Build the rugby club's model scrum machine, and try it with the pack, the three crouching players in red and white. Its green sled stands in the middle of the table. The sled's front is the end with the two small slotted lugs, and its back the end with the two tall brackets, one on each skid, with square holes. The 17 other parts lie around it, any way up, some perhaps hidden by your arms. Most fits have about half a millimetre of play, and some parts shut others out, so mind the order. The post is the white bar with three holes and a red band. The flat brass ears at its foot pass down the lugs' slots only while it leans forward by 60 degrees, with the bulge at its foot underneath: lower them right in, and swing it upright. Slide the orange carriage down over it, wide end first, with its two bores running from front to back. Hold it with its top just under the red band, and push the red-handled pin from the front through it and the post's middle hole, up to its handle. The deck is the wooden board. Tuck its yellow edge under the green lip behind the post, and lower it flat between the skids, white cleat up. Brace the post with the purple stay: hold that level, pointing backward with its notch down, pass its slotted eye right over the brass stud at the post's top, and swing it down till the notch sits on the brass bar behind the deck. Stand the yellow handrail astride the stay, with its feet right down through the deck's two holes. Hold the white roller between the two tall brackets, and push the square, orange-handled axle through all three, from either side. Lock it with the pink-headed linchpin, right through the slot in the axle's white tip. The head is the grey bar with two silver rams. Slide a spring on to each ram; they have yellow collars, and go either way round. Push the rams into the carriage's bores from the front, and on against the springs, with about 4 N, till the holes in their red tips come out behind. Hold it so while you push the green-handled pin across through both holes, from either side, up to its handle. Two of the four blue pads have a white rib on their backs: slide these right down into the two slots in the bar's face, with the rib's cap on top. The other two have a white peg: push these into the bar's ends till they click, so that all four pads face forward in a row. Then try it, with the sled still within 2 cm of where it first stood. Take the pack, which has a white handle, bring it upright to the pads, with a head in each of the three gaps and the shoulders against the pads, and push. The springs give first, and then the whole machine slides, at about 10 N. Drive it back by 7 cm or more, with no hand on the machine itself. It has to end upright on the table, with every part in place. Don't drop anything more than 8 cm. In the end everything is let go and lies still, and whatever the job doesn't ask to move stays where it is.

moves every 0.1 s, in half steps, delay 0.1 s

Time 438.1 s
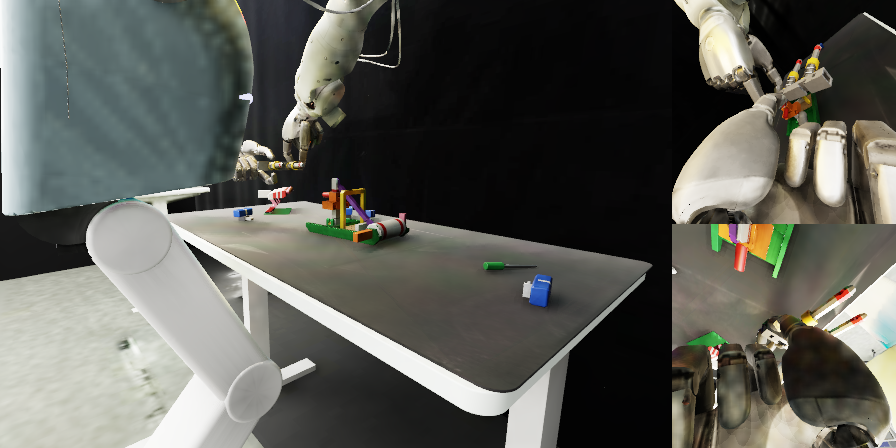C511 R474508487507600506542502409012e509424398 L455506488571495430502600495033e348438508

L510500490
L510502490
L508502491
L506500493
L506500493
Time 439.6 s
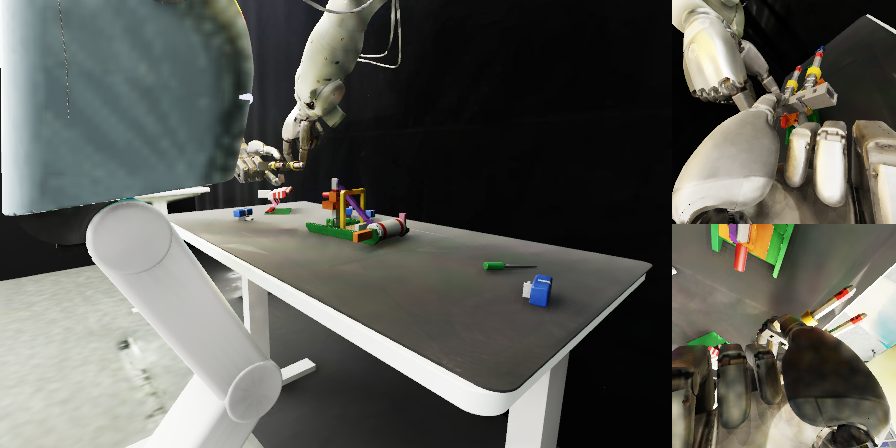C511 R474508487508600506542502409012e509424398 L460506482571493430503600494033e354438510

L507500495
L503500496
hold
hold
hold
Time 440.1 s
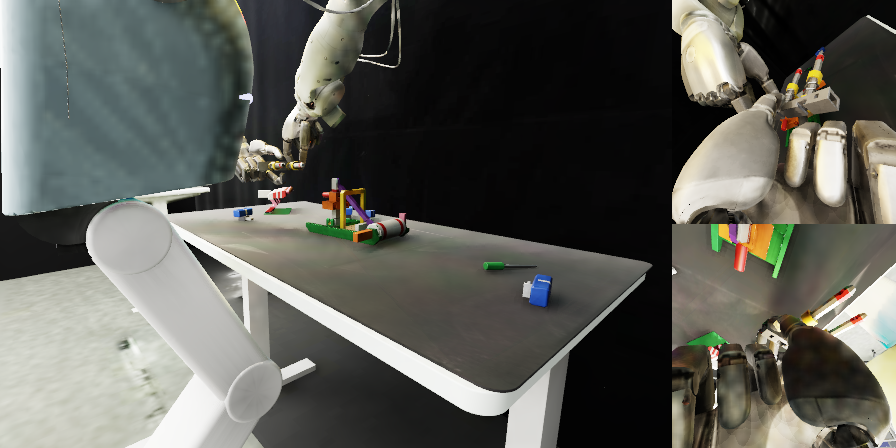C511 R474508487508600506542502409012e509424398 L461506481571493430503600494033e355438511

hold
L500500500500500500465
L500500500500500500465
L500500500500500500482
L500500500500500500482
L500500500500500500482
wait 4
R500500500500500498517
R500500500500500498517
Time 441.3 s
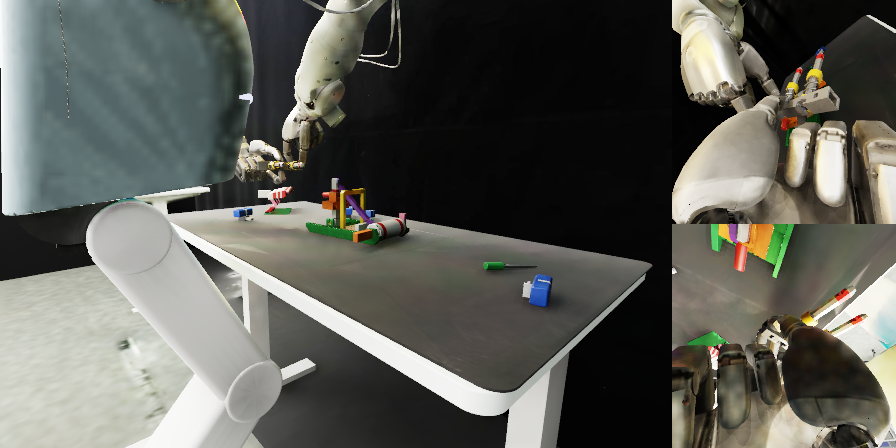C511 R474508487508600506542502409012e509424398 L461506481571493430503600494021e355438511

R500500500500500500512
hold
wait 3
R500496500
R500492500
R500486500
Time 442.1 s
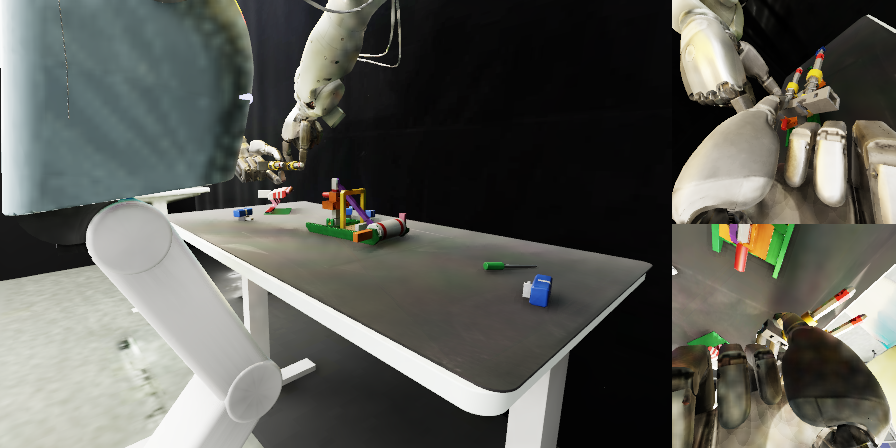C511 R474508487508600506542502409023e509423398 L461506481571493430503600494021e355438511

R498482500
R498478500
R500476498
R500474498
R498474500
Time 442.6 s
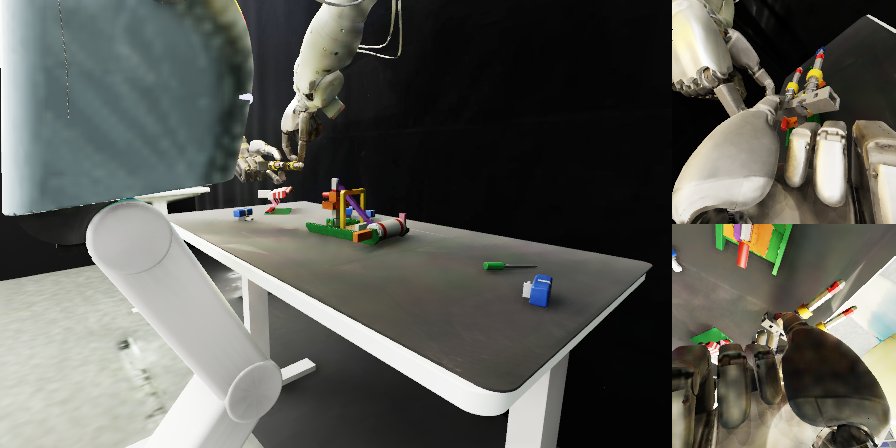C511 R474502487508600506542502409023e509420397 L461506481571493430503600494021e355438511

R500484500
R502496500
hold
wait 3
R498472498
R496442497
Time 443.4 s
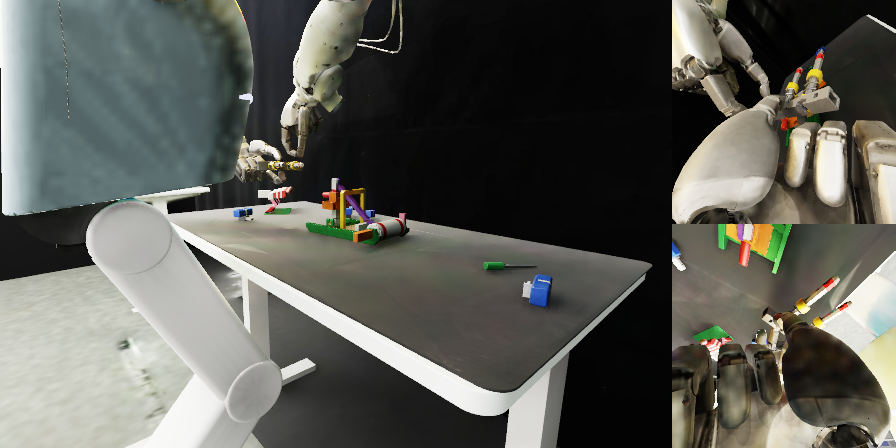C511 R473498486508600506542502409023e509418396 L461506481571493430503600494021e355438511

R498462500
R500492500
hold
hold
R515506499500502498500e500500498
R553522499504506493500e506502489
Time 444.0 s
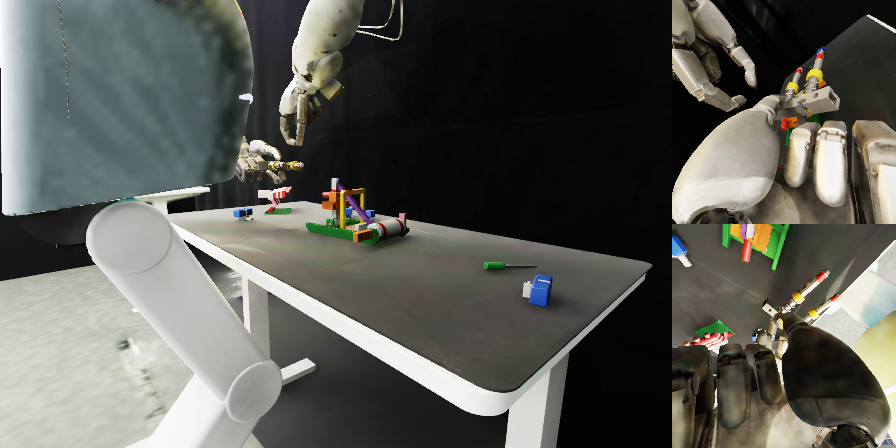C511 R473493486508599506542502409023e509415394 L461506481571493430503600494021e355438511

R603542495509512486500e513504476
R647558482514516481500e520506465
R678570460515518477500e522506455
R698576431514520474500e523508448
R703578399512518474500e525510440
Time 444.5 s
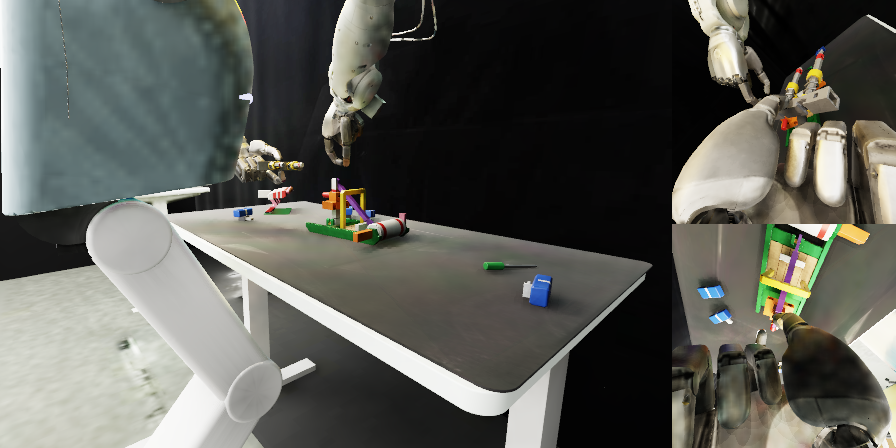C511 R509508480526596514531505405023e513417385 L461506481571493430503600494021e355438511

R693580367507514475500e522512435
R673578338504512478500e520512433
R644572320501508484500e516512432
R611566309498506489500e512512433
R577558310497506495500e507512438
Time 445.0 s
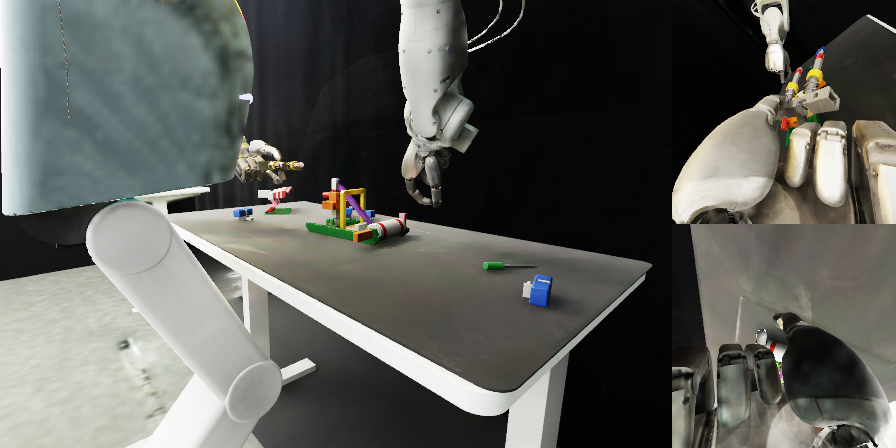C511 R558530433547587514521504402023e518420367 L461506481571493430503600494021e355438511

R547548326496504501500e503510446
R527538352497504504500e502510453
R511526390497502504500e501508465
R503514437e500504482
R501504478e499500494
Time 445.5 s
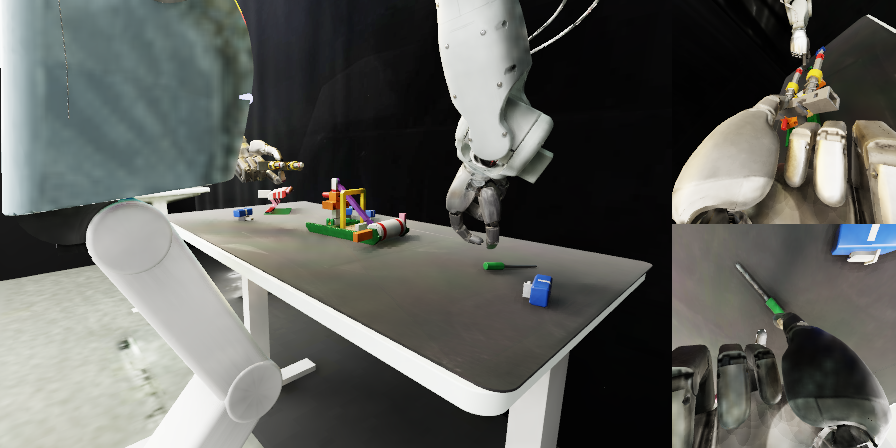C511 R565539400545589510519501402023e519422356 L461506481571493430503600494021e355438511

hold
hold
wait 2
R504506501
R504512501
R504514503500502502500
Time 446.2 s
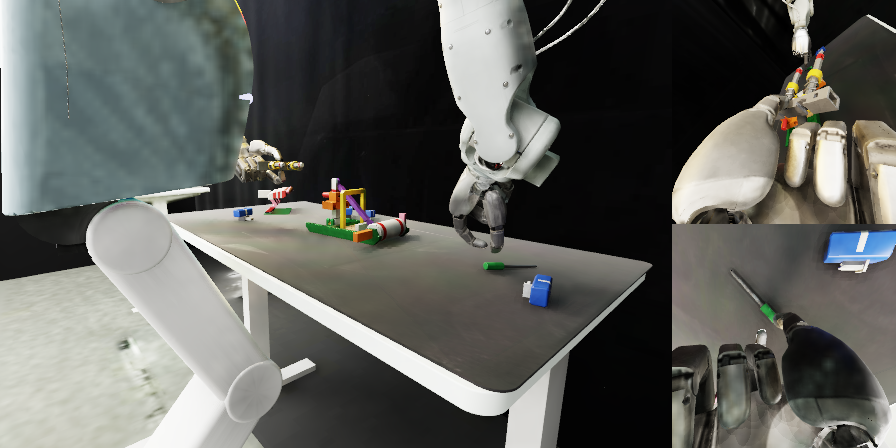C511 R565541398545589510519501402023e520424357 L461506481571493430503600494021e355438511

R504514503
R502512502e502510521
R502510502e501508523
R502508502
R502508500
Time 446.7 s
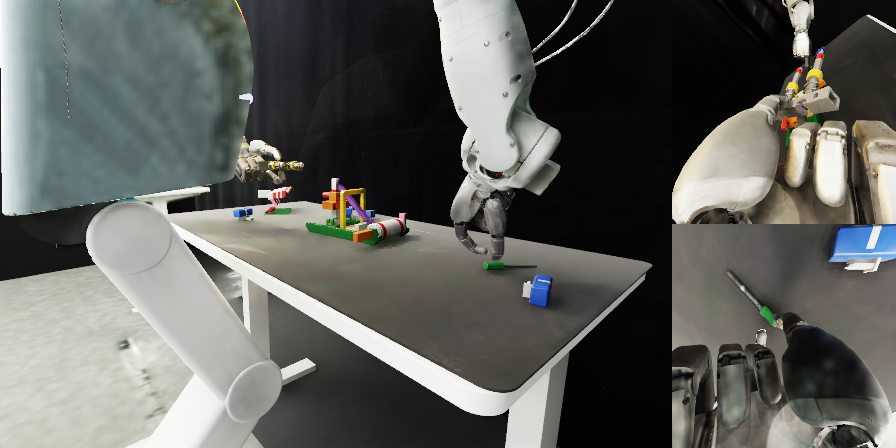C511 R566544398545589509518501402023e520426360 L461506481571493430503600494021e355438511

R502508500
R502508500
R502508500
R500508502
R500506502
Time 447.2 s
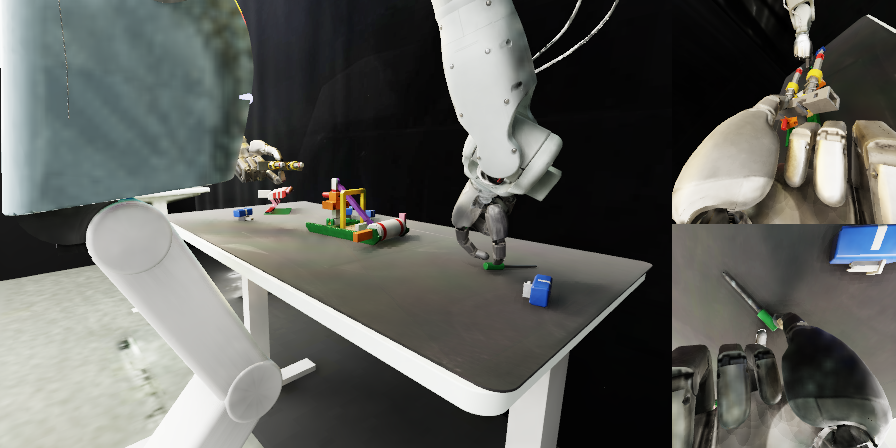C511 R567546398545589509518501402023e520428361 L461506481571493430503600494021e355438511

R502506502
R502508502e501508515
R502508500e501508515
R502508500
R502508500
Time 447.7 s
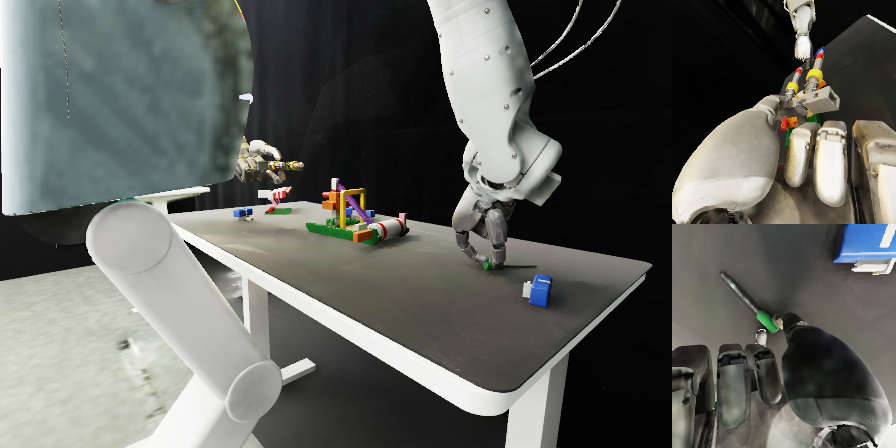C511 R567548398545589509518501402023e520430363 L461506481571493430503600494021e355438511

R500504502
hold
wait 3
R500502500500500500491
R500504500500498500491
hold
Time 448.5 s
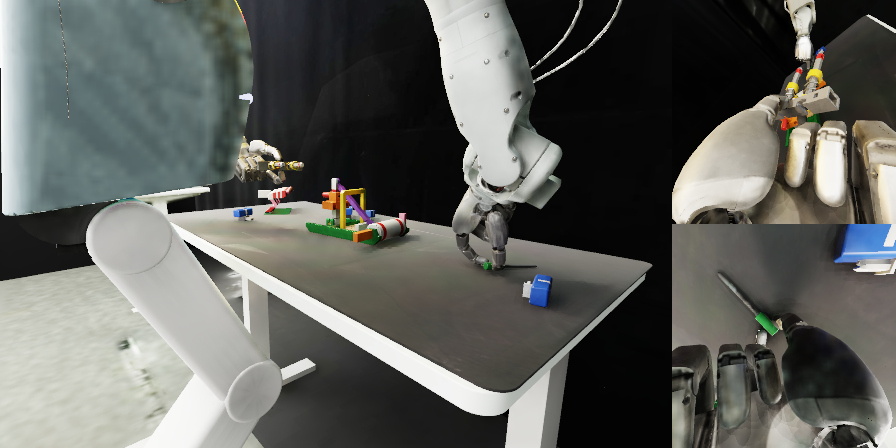C511 R567549398545589509518501402018e521431363 L461506481571493430503600494021e355438511

R500502500
R500504500
R498504500
hold
hold
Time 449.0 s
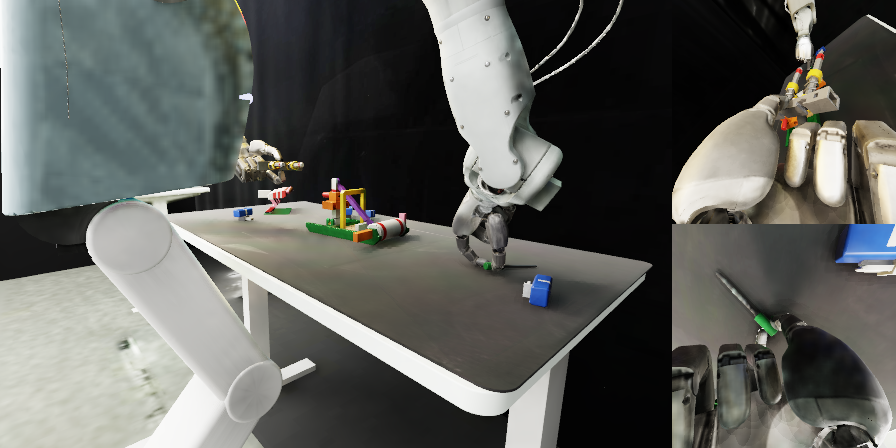C511 R567549398545589509519501402016e521432363 L461506481571493430503600494021e355438511

hold
hold
R500500500500500500485
R500500500500500500485
R500500500500500500492
R500500500500500500492
R500500500500500500492
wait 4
R500488500 L502506509500496500490
R498476502 L505512517502494500490
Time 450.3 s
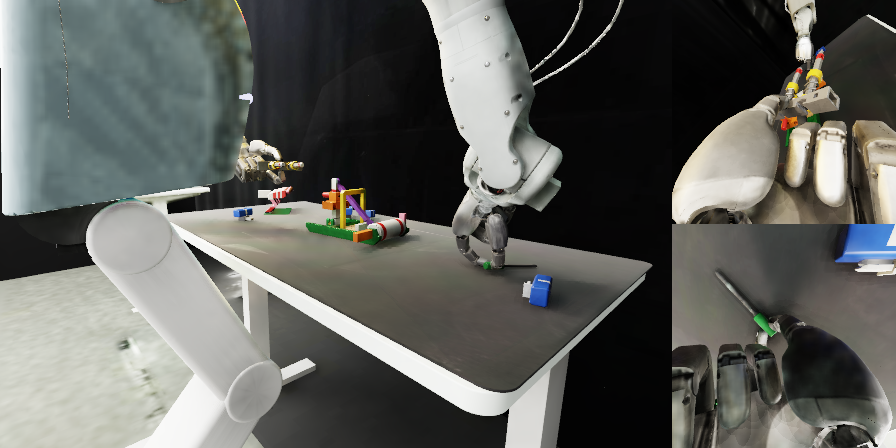C511 R567549399545589510519501402011e521431363 L461506481571493430503600494021e355438511

R498472500 L506512520502494500490
R498478498 L505510515
R498478500 L505508515500494500490
R496476501 L507508518500492500490
R493474503 L506510520502494500490
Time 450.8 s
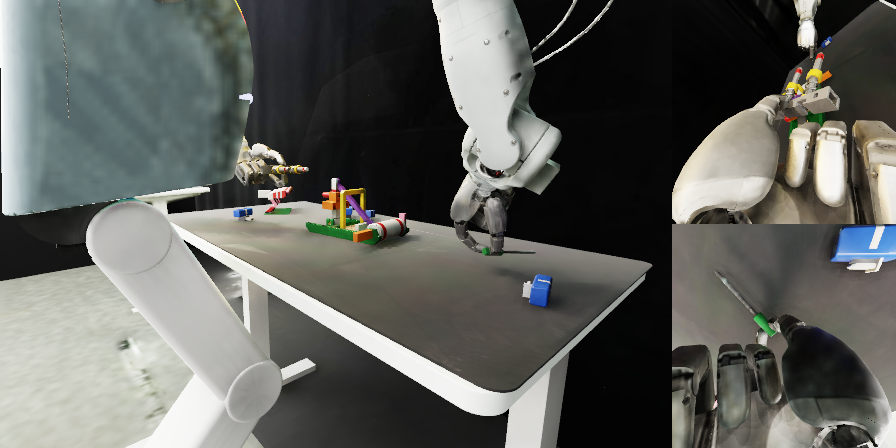C511 R566542399545589510519501402011e520424361 L463509487576494435503600495021e357438511

R493474503 L506510520502494500490
R493472503 L508508522500492500490
R493474503 L508508522500494500490
R495474503 L506508520502494500490
R498482502 L504504511
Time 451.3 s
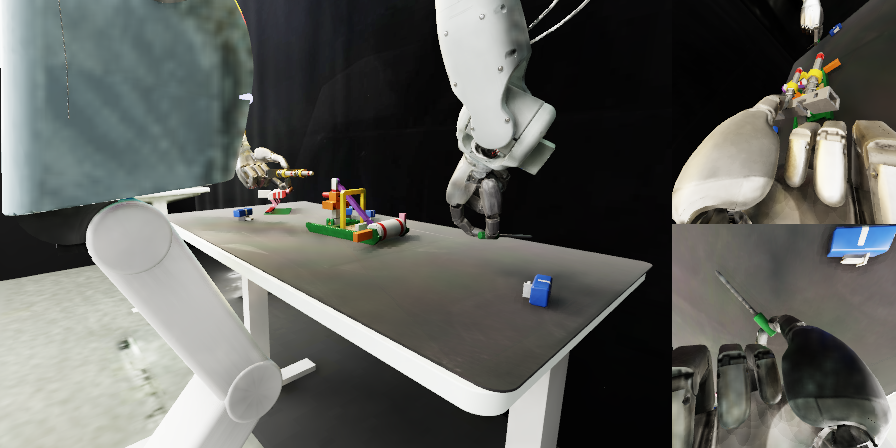C511 R564535400545589510519501402011e518418360 L464511492579495439503600497021e358439512

R496482501 L505506513500496500490
R491478502500498500492 L507508518500494500490
R493474505 L506508520500494498490
R491474504 L506508522500494498490
R493474505500498500492 L506508520500494500490
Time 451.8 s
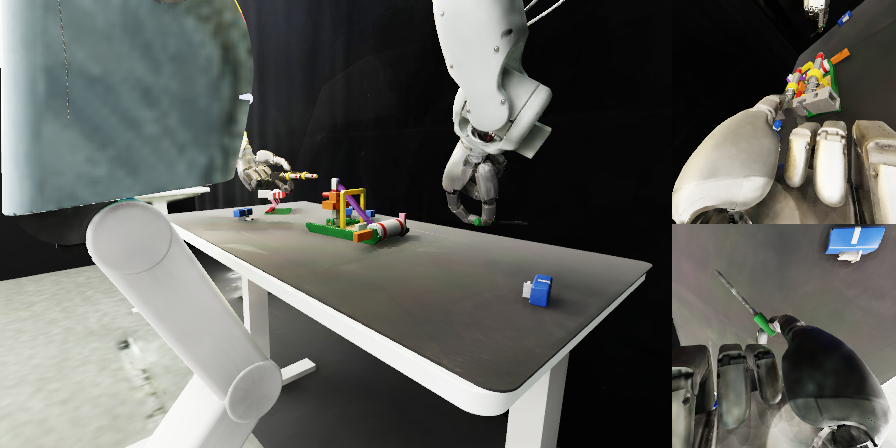C511 R562529401545589511520502402011e517412359 L466514497582496443504600498021e360440512

R493474505 L508508520502492500490
R491474504500498500492 L508508520502492500490
R495484503 L505506513
R491486506500496500492 L504508511500496500490
R484484509 L505512515500494500490
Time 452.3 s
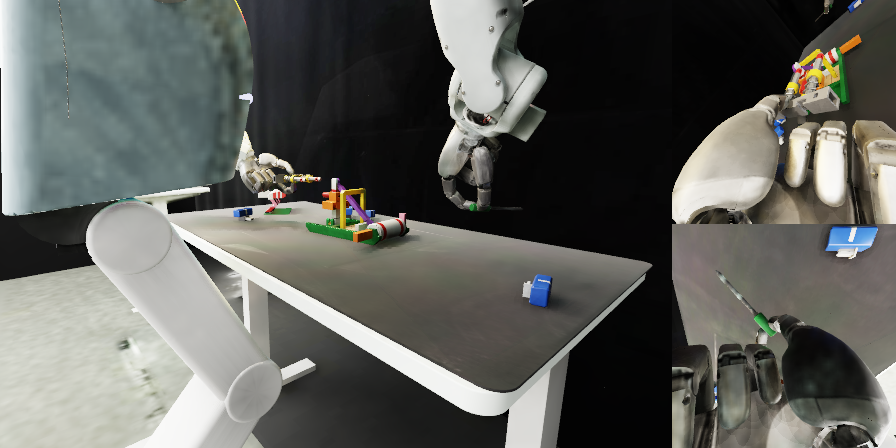C511 R560523403544589512522502402011e515407358 L467516501585496448503600499021e361440513

R484482509500496498492 L507514518502494500490
R484482509498496498492 L507514518502494500490
R483480511500496500492 L507514518500492500490
R483480511500494500492 L507514518500492500490
R484482509 L505514517502494500490
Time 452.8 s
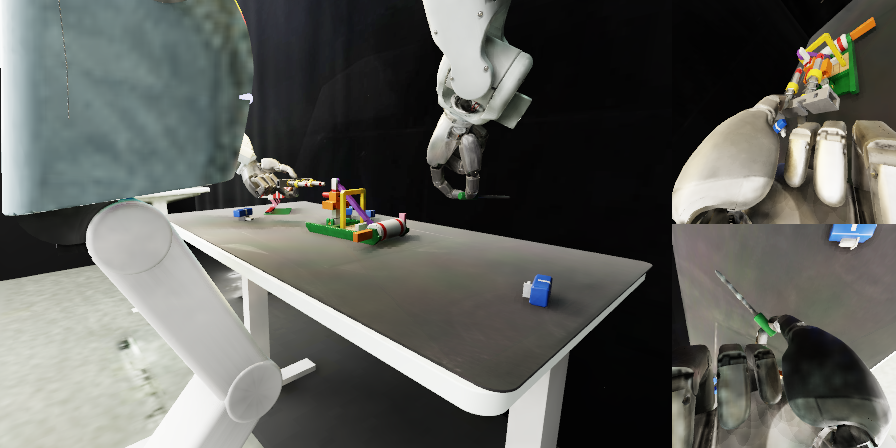C511 R555518406544589514526502403011e512403358 L468519506588497453503600500021e364442513

R491488506 L504508511
R488492508500496500492 L505512505
R480492510 L505518503500498500490
R479490512500496498492 L505520503
R481490514500496498492 L505522505500496500490
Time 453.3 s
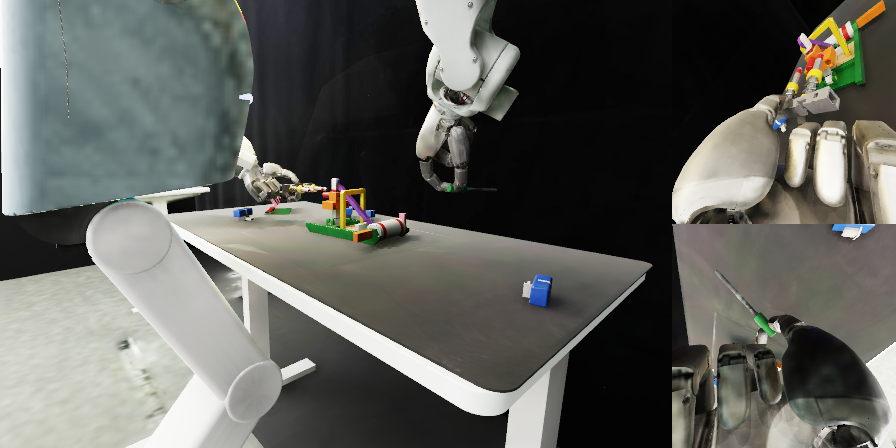C511 R550515408544588515529502404011e510399358 L470524509590498456503600501021e367444514

R479490514500496500492 L505522503
R479488514500496500492 L505522503
R479488514500494498492 L505520503500498498490
R488494510 L504514501
R488496510e494490519 L505508497
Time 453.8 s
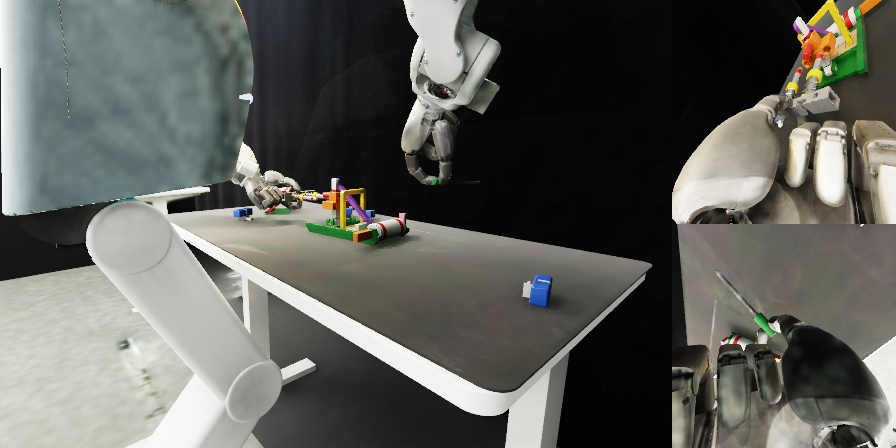C511 R545513412544588517533502406011e509396359 L471529510591498458503600501021e370446514

R481496512500496500492e491488523 L507506495
R477496514 L508506493
R476494515500496500492 L508506493
R478494516500496498492 L509506494
R479494514500496498492 L509506494
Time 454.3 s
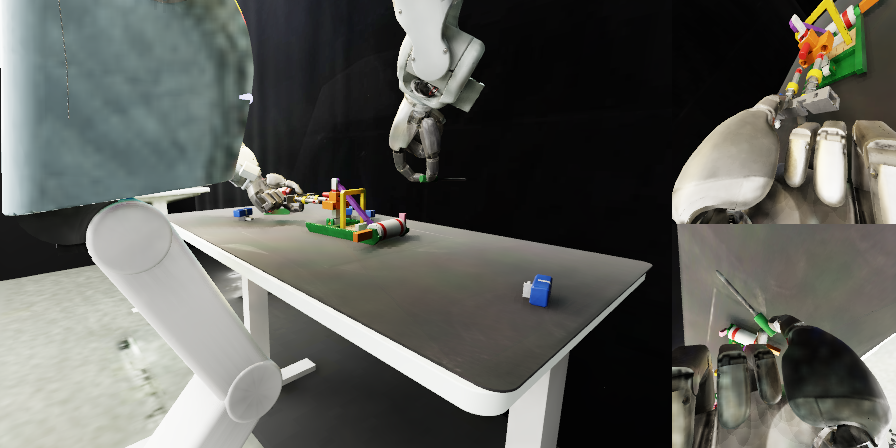C511 R540512415544588519537502407011e507394362 L472531508591497458503600501021e372447514

R479494514500496500492 L508506493
R486496509e492492521 L505504497
R486498509500496500492e494492521
R479500512
R476498515500496498492
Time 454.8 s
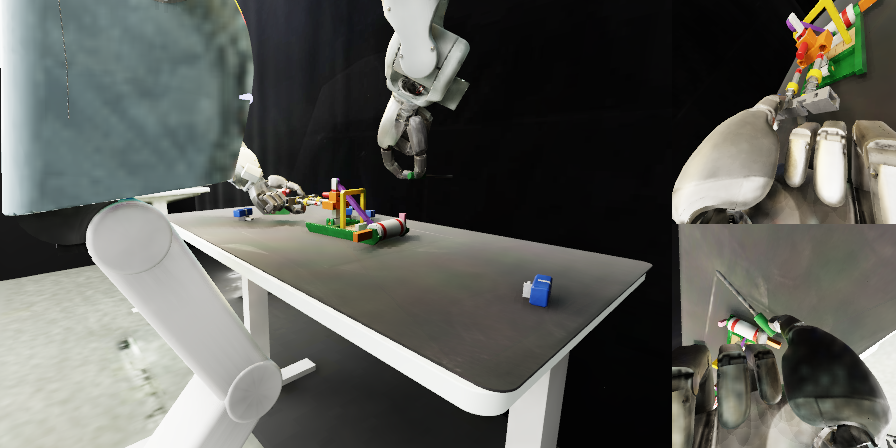C511 R534511419543588521540502408011e505392366 L473532508591497458503600501021e374448514

R476498515500494498492
R476498515
R479498514500496500492
R479496514500496500492
R486498509
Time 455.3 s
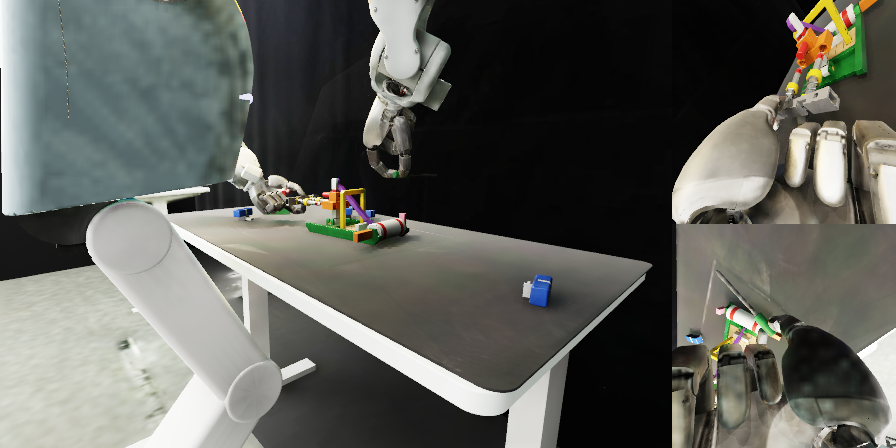C511 R528510423543587523544502410011e504391368 L473532508591497458503600501021e374448514

R485500511500498498492
R479500514500496498492
R477500514500494500492
R477500514
R477500514500496500492
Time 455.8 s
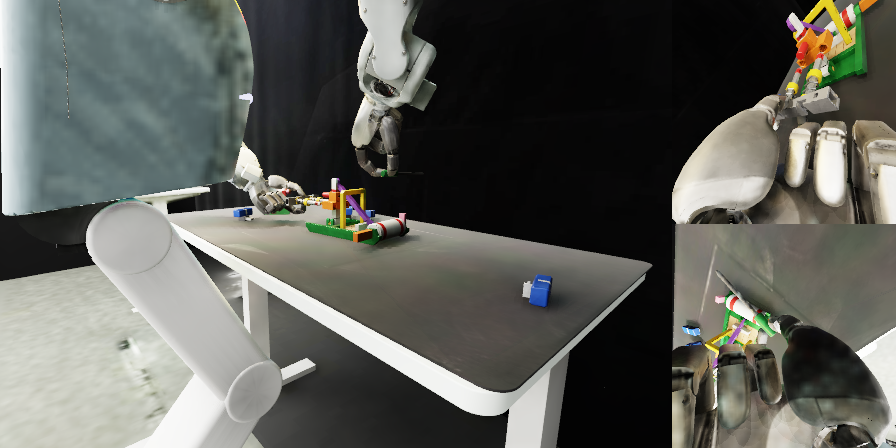C511 R522510426543587525547502412011e503390370 L474532508591497458504600501021e374448514

R478500516500494498492
R478500516
R484500509
R484500509500496500492
R481502512
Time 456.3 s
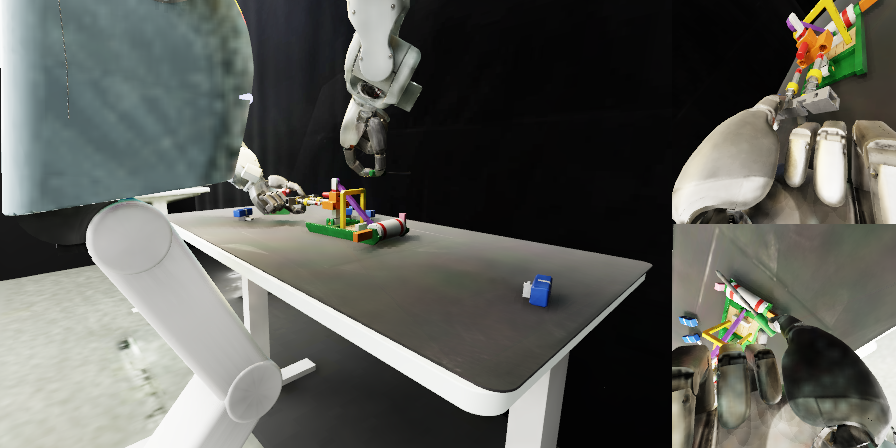C511 R518510430542587526550502414011e502390372 L474532508591497458504600501021e374448514

R477502514500496500492
R476500515500496500492
R478502516500496500492
R477502514500496498492
R477502514500496498492
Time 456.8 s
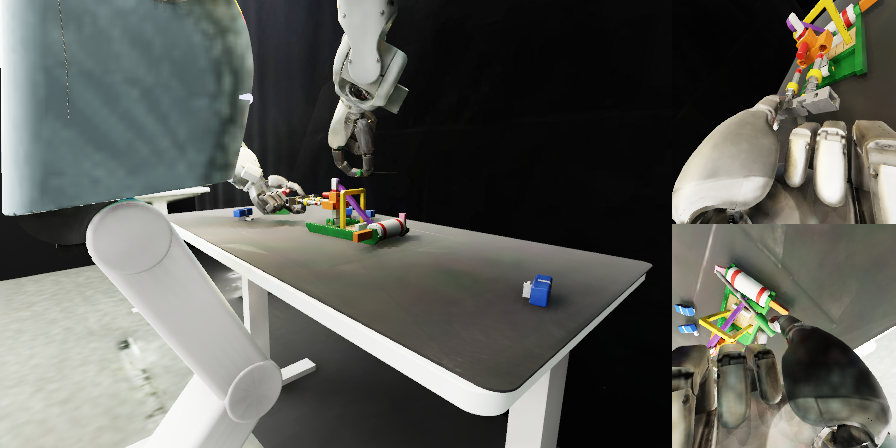C511 R511510434541587528554502416011e502390375 L474532508591497458504600501021e374448514

R486500509
R486502509500496500492e504504499
R479502512e504506501
R477504512500496500492
R477504514
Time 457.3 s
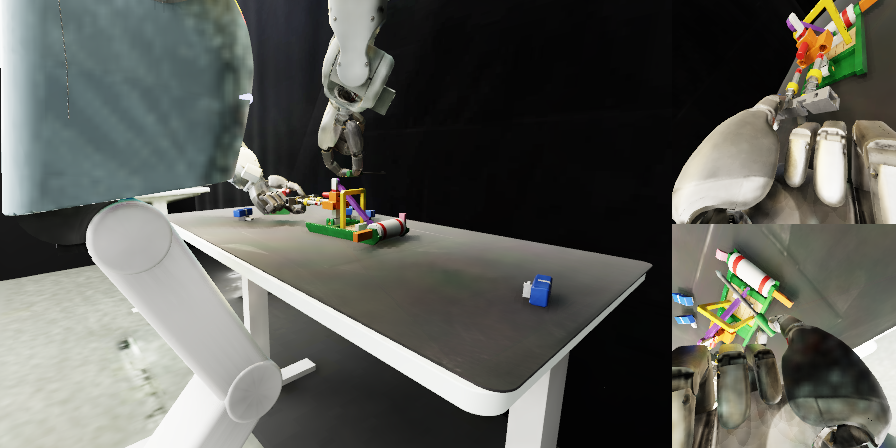C511 R506511437541586530557502418011e502390377 L474532508591497458504600501021e374448514

R476502515500496500492
R476502515500494500492
R479504514500494498492
R486504509
R486504509
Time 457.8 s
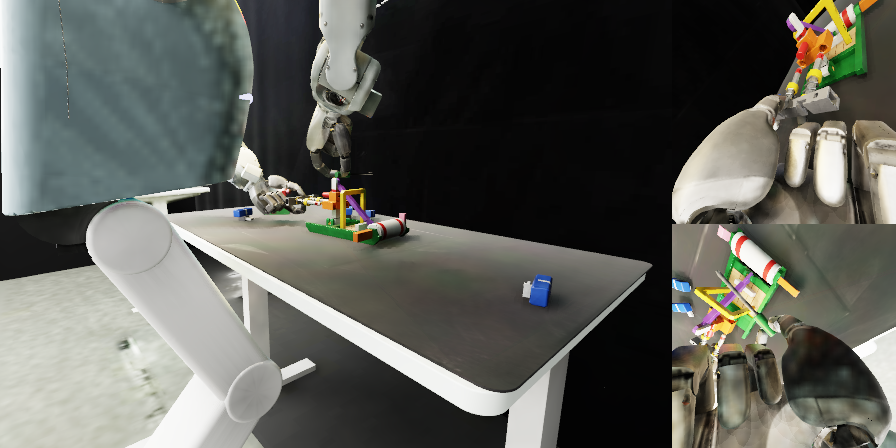C511 R500512441540586532561502420011e501391381 L474532508591497458504600501021e374448514

R479504512500496500492
R477506514
R479506514500496500492
R477506514500496500492
R479506514500496498492
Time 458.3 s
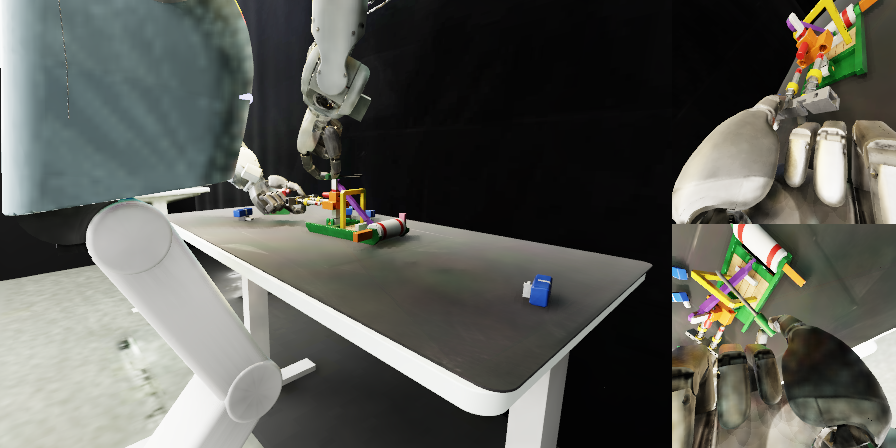C511 R495513444539586534563502422011e501392384 L474532508591497458504600501021e374448514

R479508514500496498492e507512508
R486506509e510510500
R486508507500496500492
R481512510
R481514512500496500492
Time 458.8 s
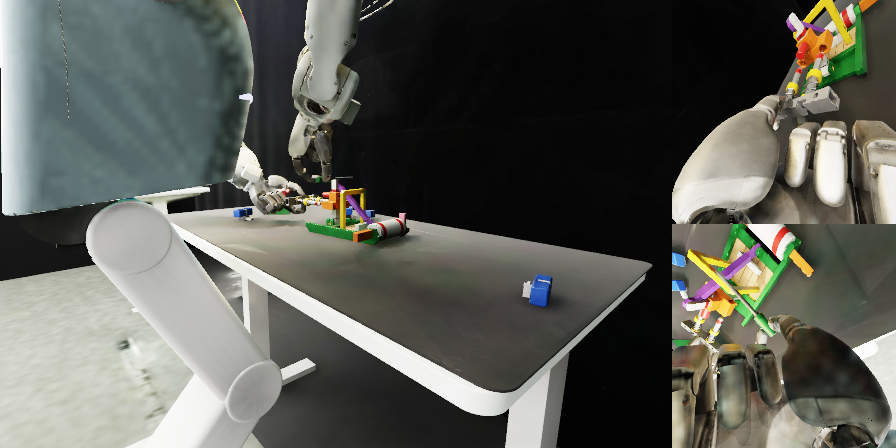C511 R489515448538585536566502425011e502395387 L474532508591497458504600501021e374448514

R481514512500494500492
R479514512
R481516512500496498492e513522507
R481516512500494498492e513524505
R489508506
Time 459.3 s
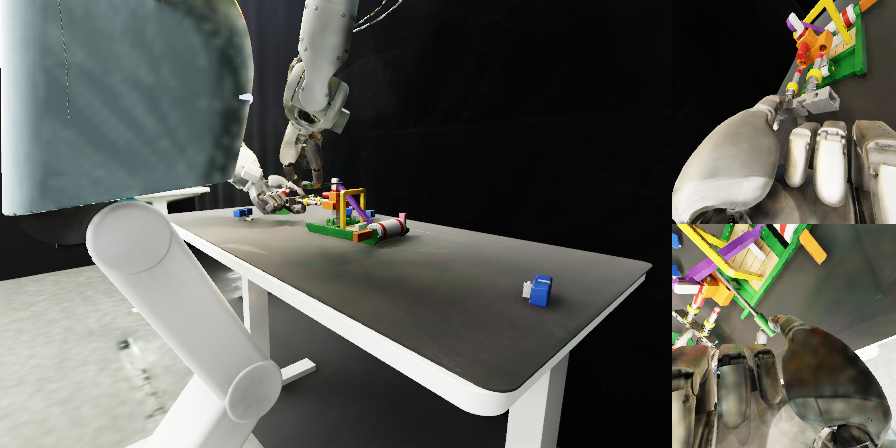C511 R484519451537585538569501428011e503399391 L474532508591497458504600501021e374448514

R493512505
R491522506
R488524508
R491520506e511526504
R492518507e514524501
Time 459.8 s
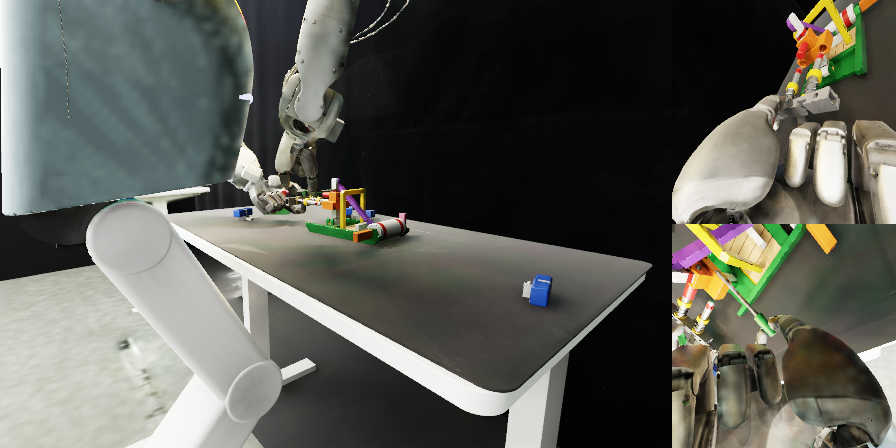C511 R481524453537585538570501429011e504405395 L474532508591497458504600501021e374448514

R493516505
R493516503500498500492
R495514505
R495512503
R495510503
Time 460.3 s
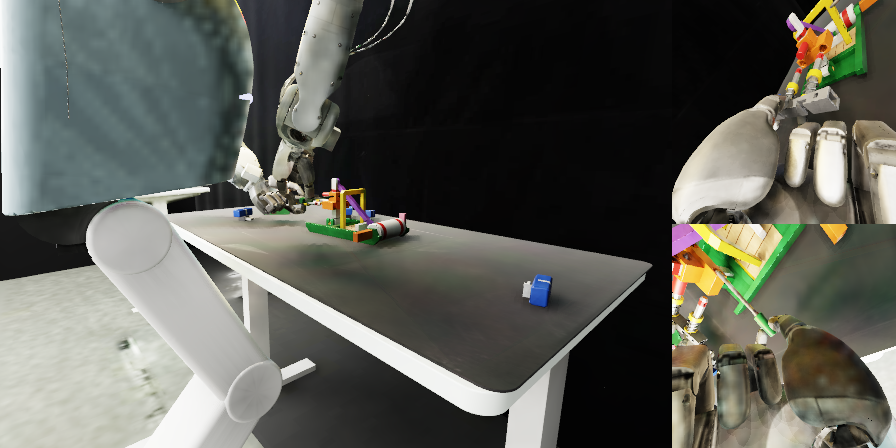C511 R480527454537585538571501429011e505409396 L474532508591497458504600501021e374448514

R495508503
R498508502e509514496
R500510502e509514496
R502510502
R502508502
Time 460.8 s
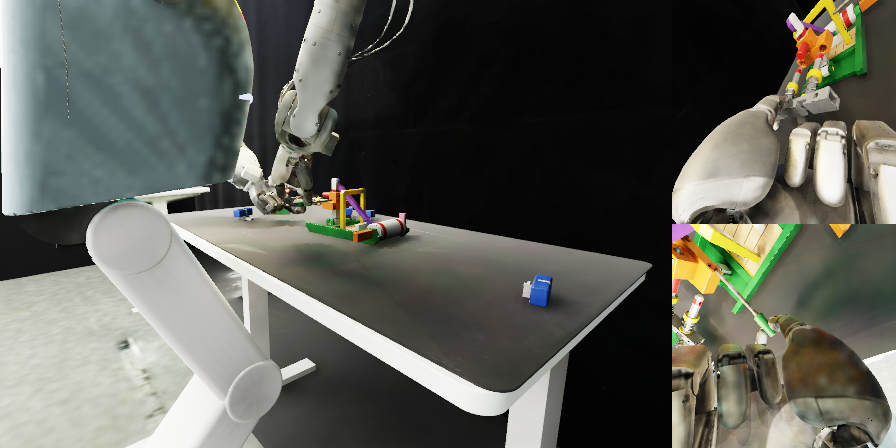C511 R479530455537585538570502429011e506412397 L474532508591497458504600501021e374448514

R500508500
R500508502
R502508502
R500508500
R500508500
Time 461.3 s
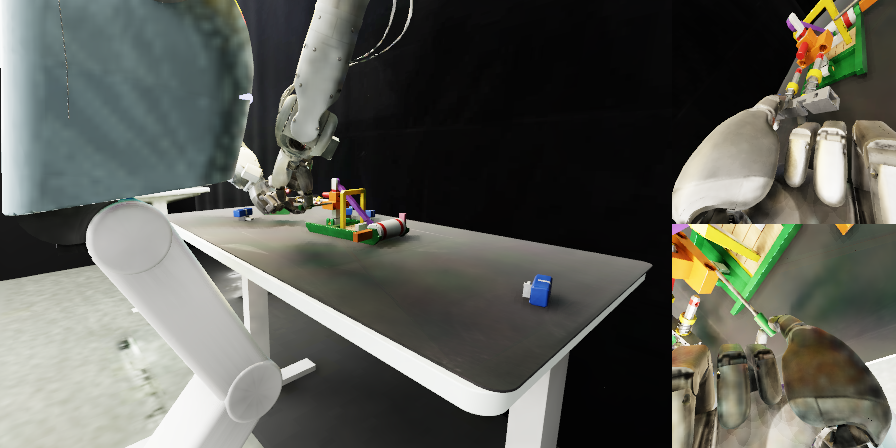C511 R479532456537585538571502429011e506414398 L474532508591497458504600501021e374448514

R502508502
R502506502
R500506500
R500506500
R500504500
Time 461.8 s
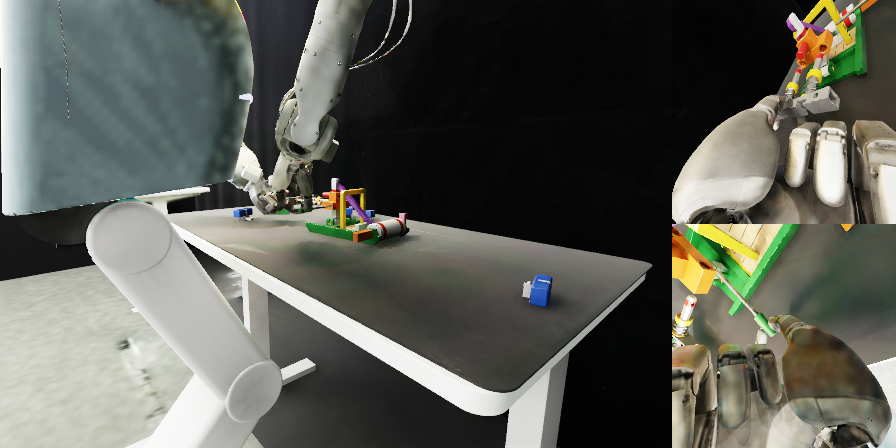C511 R479533456537585538571502429011e506415398 L474532508591497458504600501021e374448514

hold
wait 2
L503500496
L505500495
L506500493
L506500493
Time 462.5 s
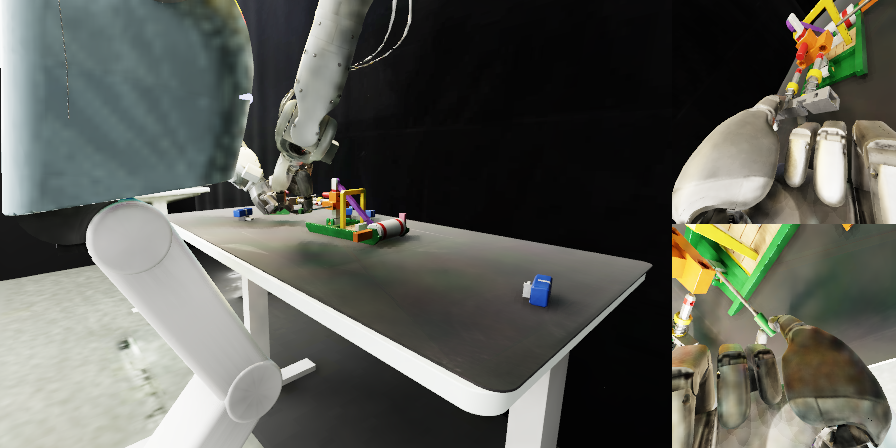C511 R479534456537585538571501429011e506416399 L474532507591497458503600501021e374448514

L505500495500502502490
L505500495
L505500495
L503500496
hold
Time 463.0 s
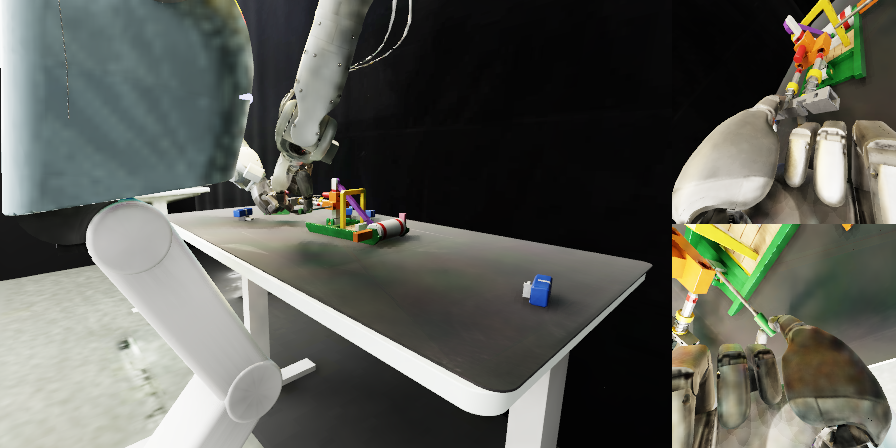C511 R479534456537585538571501429011e506416399 L475532506590498457503600501021e375449514

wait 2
L503500496
L505500495
L505500495
L505500495
L506500493
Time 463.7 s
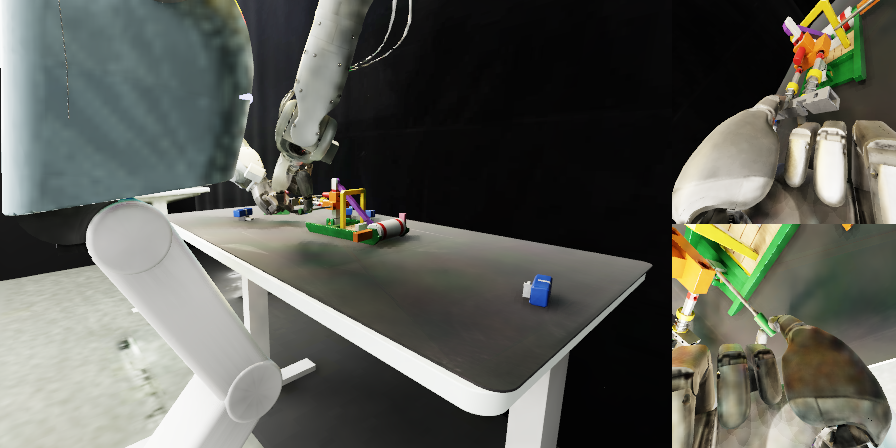C511 R479534456537585538571501429011e506416399 L476532505590498457503600501021e376449514

L505500495
L505500495
L505500495
L505500495
L506500493
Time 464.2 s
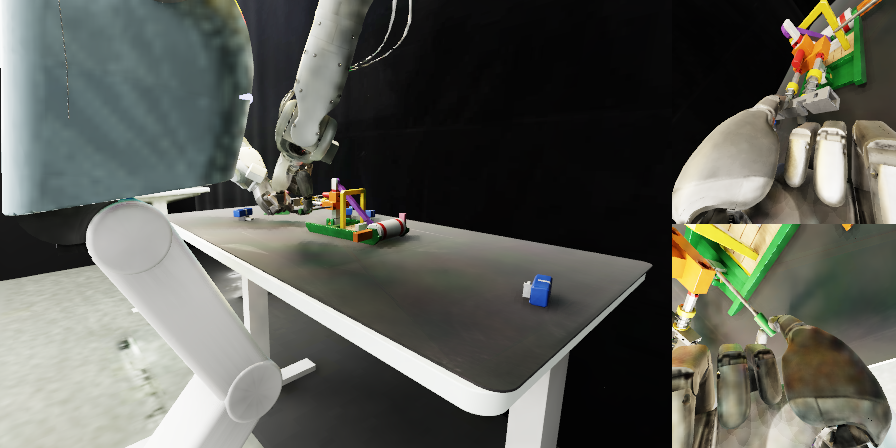C511 R479534456537585538571501429011e506416399 L478532503590498457503600501021e377449514

L506500493
L505500497
L505500497
L505500495
L506500493
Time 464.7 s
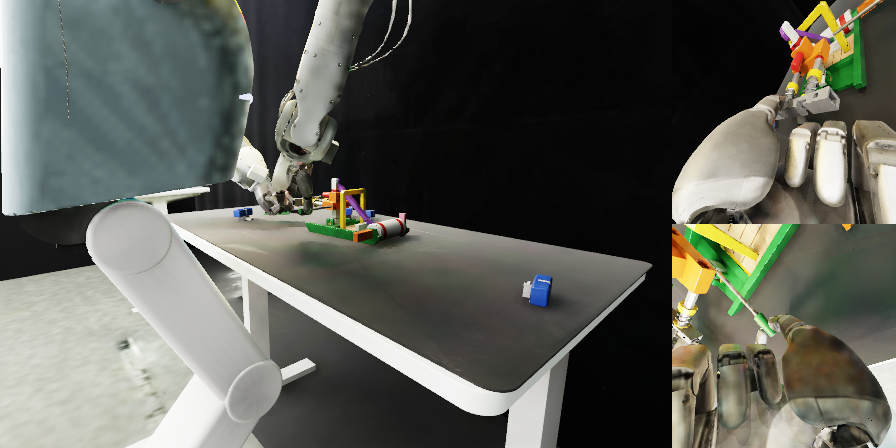C511 R479534456537585538571501429011e506416399 L479532502590498457503600501021e378449514

L506500493
L505500495
L503500496
L503500495
L506500493
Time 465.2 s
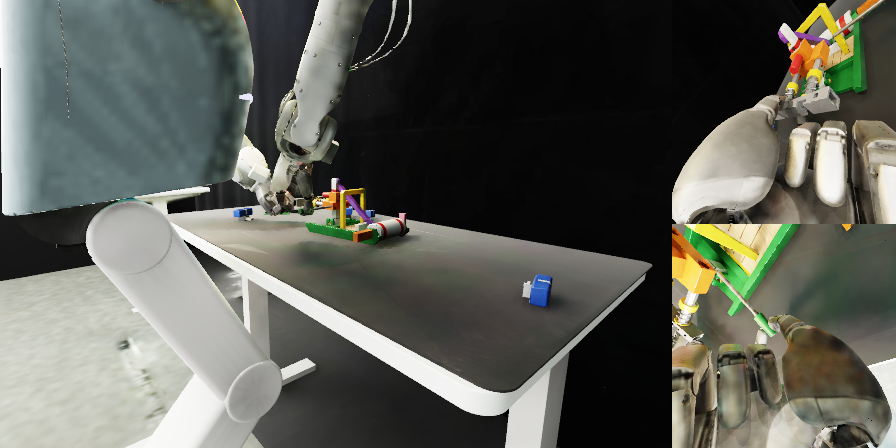C511 R479534456537585538571501429011e506416399 L480532501590498457503600501021e379450514

L508500493
L505500495
L505500495
L505500497
L503500495
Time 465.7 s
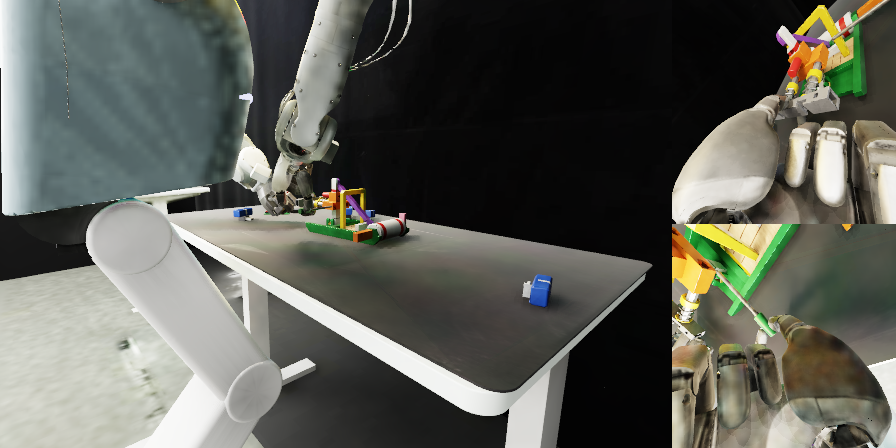C511 R479534456537585538571501429011e506416399 L482532499590498457503600501021e380450514

L505500495
L506500493
L506500493
L505500495
L505500497
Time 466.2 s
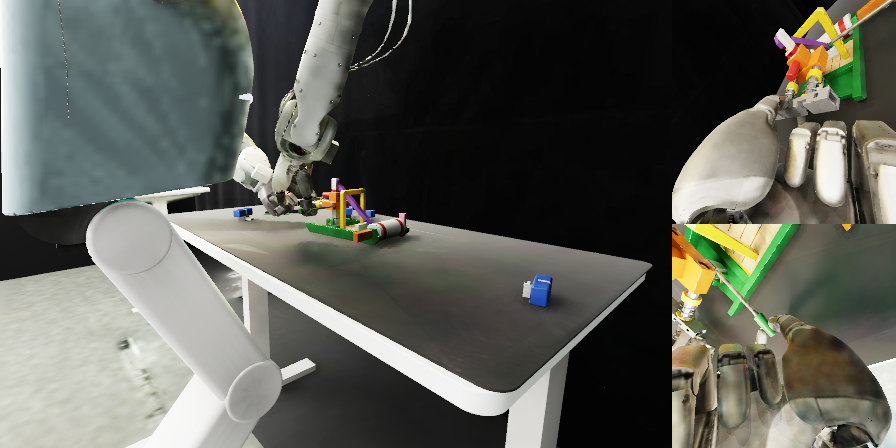C511 R479534456537585538571501429011e506416399 L483532498590498457503600501021e381450514

L505500495
L505500495
L505500495
L506500493
L506500493
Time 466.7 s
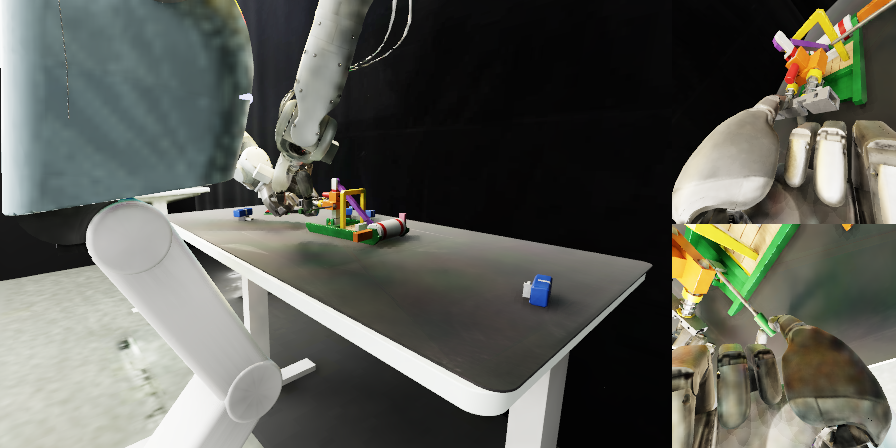C511 R479534456537585538571501429011e506416399 L484532497590498457503600501021e382451514

L503500496
L503500496
L505500495
L508500493
L506500491
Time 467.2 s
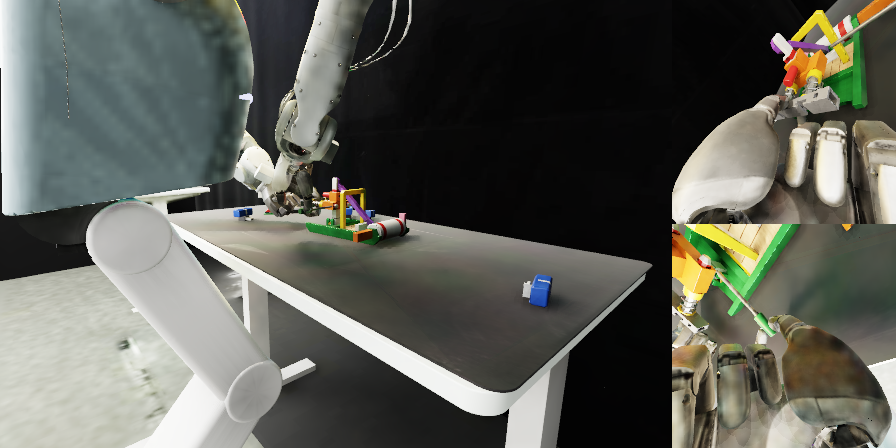C511 R479534456537585538571501429011e506416399 L485532496591498457503600501021e383451513

L506500493
L503500495
L503500496
hold
hold
